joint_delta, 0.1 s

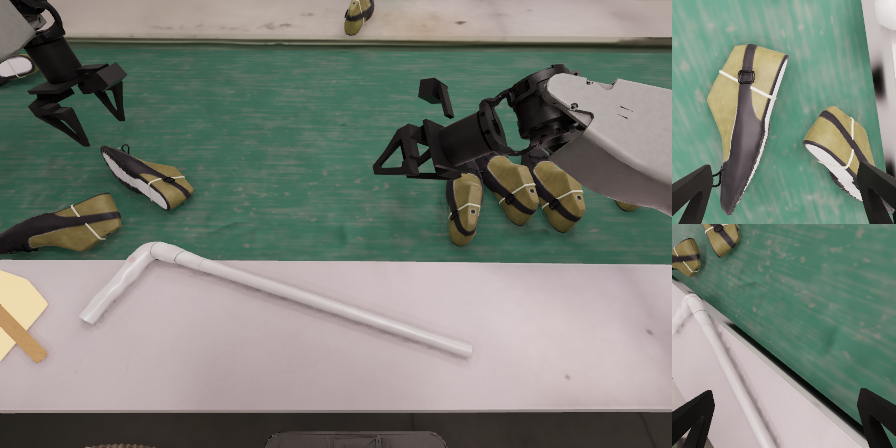R joints -63 -56 68 115 -139 -44 -34, 525 -39 170, 16 70 -70, 40 -69 -60, 89. L joints 90 58 -94 -62 13 -10 99, 646 489 150, -23 -15 -96, -94 27 18, 89. Torso joints -450. Base. Head 0 57. Camera 161 62 565, 55 -1 -84, 0 -100 1

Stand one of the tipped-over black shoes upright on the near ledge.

L500500500500500500500499 B510500500
